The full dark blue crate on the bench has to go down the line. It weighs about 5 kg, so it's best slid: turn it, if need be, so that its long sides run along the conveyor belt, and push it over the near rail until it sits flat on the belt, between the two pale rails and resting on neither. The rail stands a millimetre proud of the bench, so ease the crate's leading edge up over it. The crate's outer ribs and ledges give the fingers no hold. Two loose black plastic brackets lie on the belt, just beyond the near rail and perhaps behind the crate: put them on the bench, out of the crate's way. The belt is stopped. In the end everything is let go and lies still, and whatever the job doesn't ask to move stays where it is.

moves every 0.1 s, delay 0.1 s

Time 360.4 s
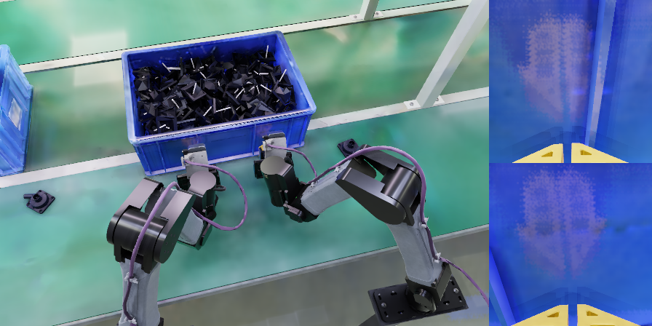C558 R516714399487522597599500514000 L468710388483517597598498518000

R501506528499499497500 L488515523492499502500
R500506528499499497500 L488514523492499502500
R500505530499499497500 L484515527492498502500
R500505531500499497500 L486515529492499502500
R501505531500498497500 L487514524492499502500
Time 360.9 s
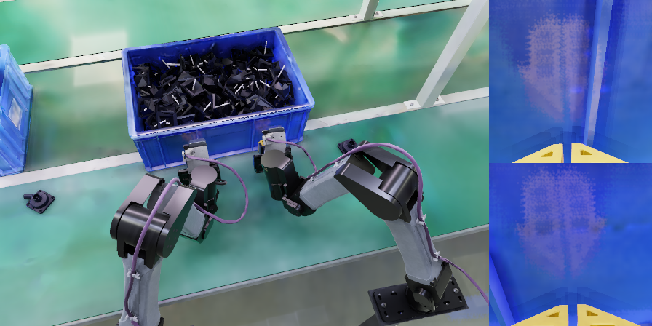C558 R516714403486522596599500514000 L468710392481517597598498519000

R501504530500498497500 L487515528492499502500
R502506532500498497500 L487514526492499502500
R502506529499499497500 L487513524492499502500
R502506529500499497500 L487512522493500502500
R503506530499499497500 L488511522493500502500
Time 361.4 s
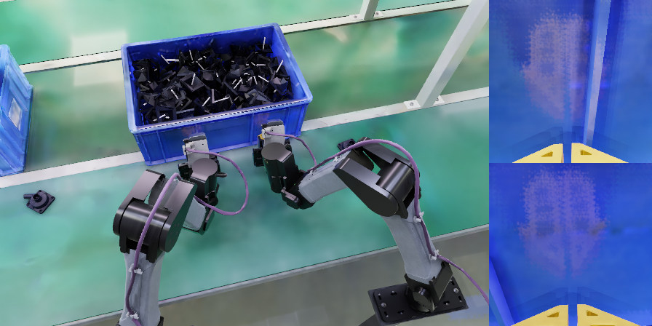C558 R515714408484522596599500516000 L467711397480518596598498521000

R503506531500499497500 L487511524493499501500
R503506529500499497500 L487511522493499501500
R504505526500499497500 L486510522494499501500
R505505528500499497500 L486510522494499501500
R505505531500499497500 L486509523494499501500
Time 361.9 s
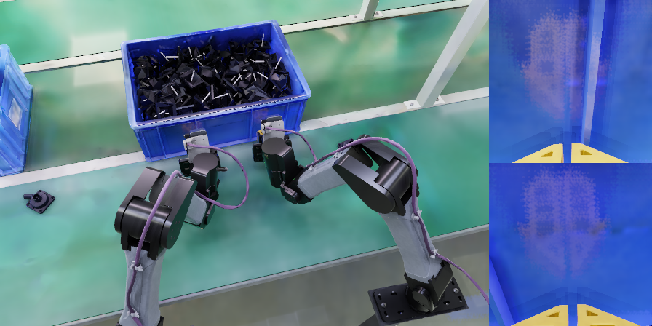C558 R515714411483522596599500517000 L467711400479519596598499522000

R504505532 L486509523494499501500
R505504531 L486508521494499501500
R506504532 L486507519495499501500
R506504533 L486507521495500501500
R506504531 L486507520495500500500
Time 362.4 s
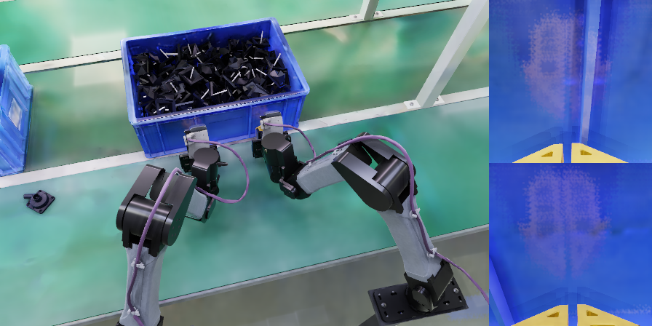C558 R514714415483522596598500518000 L467711404478519596597499523000

R506503532 L486507520495500500500
R506503531 L484507522495500501500
R505502532 L483507525495499501500
R506502531 L483506523495500501500
R505502530 L481506523495499501500
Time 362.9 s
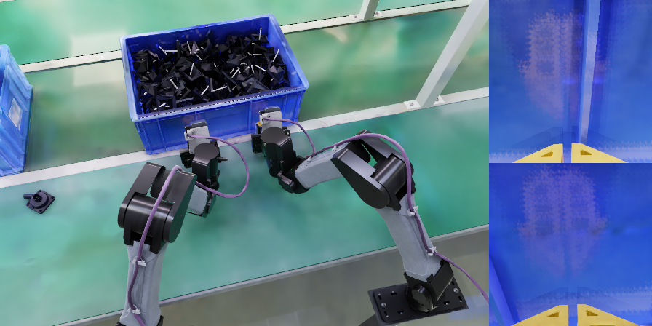C558 R514714419483522596598499518000 L467711407479519596598499522000

R505502532 L481506522496500501500
R505502535 L480505524496499501500
R506502533501501499500 L481505522496500501500
R508501534 L482504520496500500500
R509499531502501499500 L481502520496499500500
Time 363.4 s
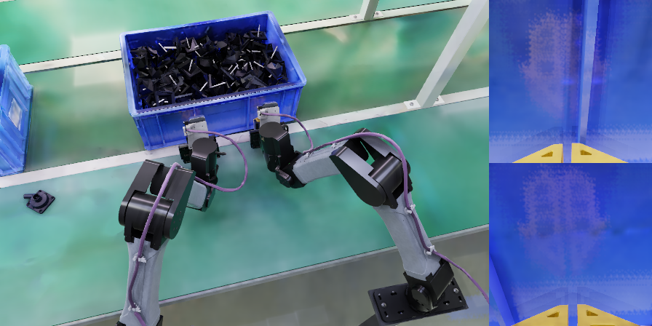C558 R513714422483523596598499518000 L466711411478519596597499522000

R510498533 L480501523497499500500
R510497532503501500500 L479501523497499500500
R513494537503502501500 L478498523498499500500
R509491539504501501500 L477496523499498500500
R511486550505502502500 L476494524
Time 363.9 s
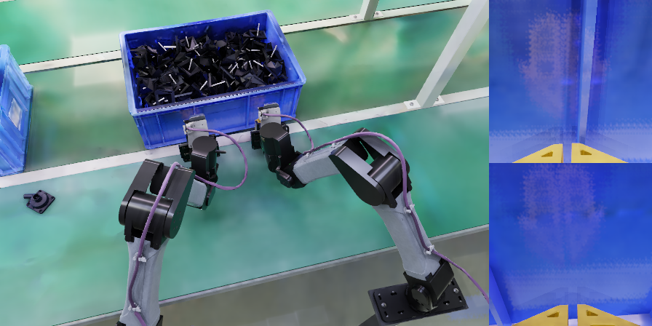C558 R514716422484524596598499517000 L466711412478519596597499522000

R506482550506502503500 L476493523500498500500
R509485541506501502500 L476493522
R513484541506502503500 L476494521500498500500
R511482544507502503500 L476491524501498500500
R513480547507502503500 L477491523
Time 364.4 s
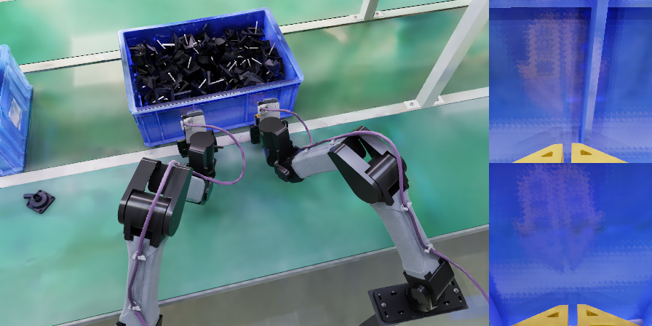C558 R514716427485523596599499516000 L465710415478518596597498522000

R508479548507501503500 L476491525
R510481543507501503500 L476492522
R510481541507501503500 L475493525
R513481544507501503500 L475494525
R508481547507500503500 L474494528
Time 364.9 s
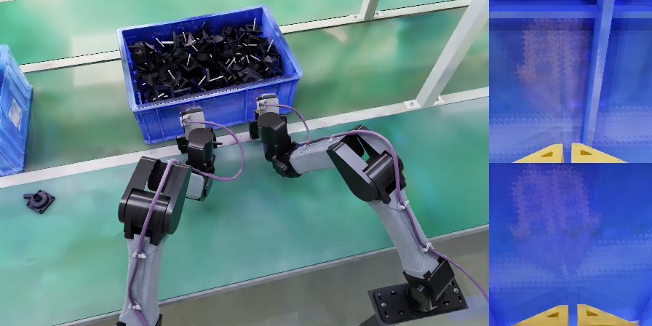C558 R513716432486523596599499514000 L464709418479517596597497522000

R510482542506500503500 L473495527
R510478551507500503500 L473495527
R505478550507499503500 L473495526
R509482544507499503500 L472496524
R505479547507498503500 L466496526498497500500
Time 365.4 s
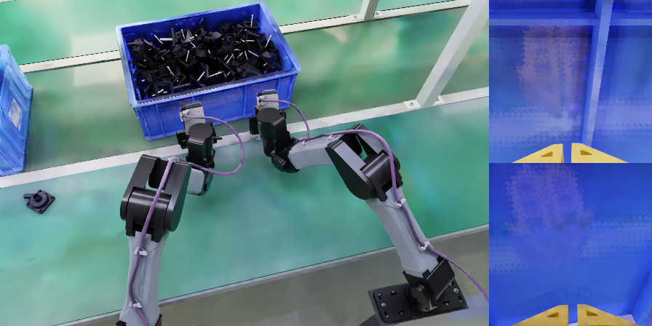C558 R514716436488522597599499512000 L464709421478516596597497523000

R506483540506497503500 L471498528
R509481545506497503500 L470502526497498501500
R504479543506497503500 L473502528496499501500
R507482536506497503500 L474503522496500501500
R511481540507497503500 L475503523496500501500
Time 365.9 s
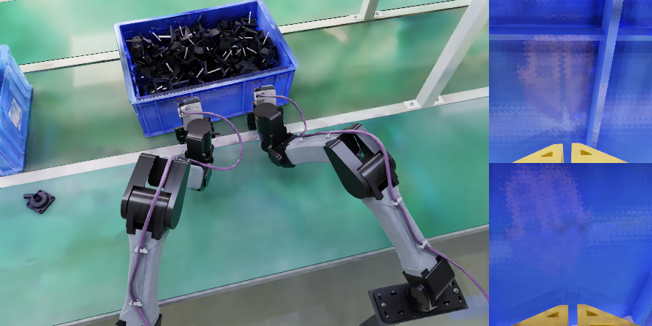C558 R513716439489523597599498512000 L462708424476514596597496525000

R508480538507497503500 L469501530495500501500
R511478542507497504500 L474498532496501501500
R500500500500500500500 L500500500500500500500
R500500500 L500500500500500500500
R497493503 L499502497
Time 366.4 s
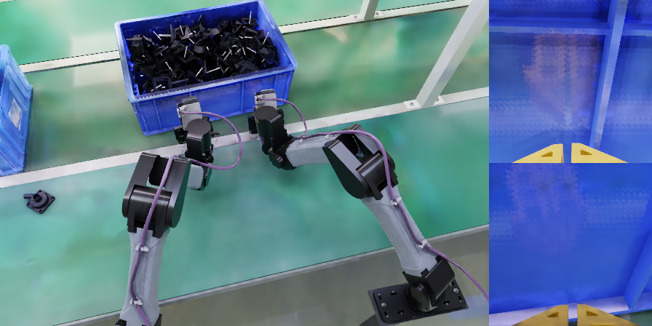C558 R514720438490526596599497512000 L461708425474512596596496527000

R495493501 L496503500
R498493503 L497505500
R498493503 L497507500496500501500
R498493503 L496508500496500501500
R498493503 L497508499496500501500
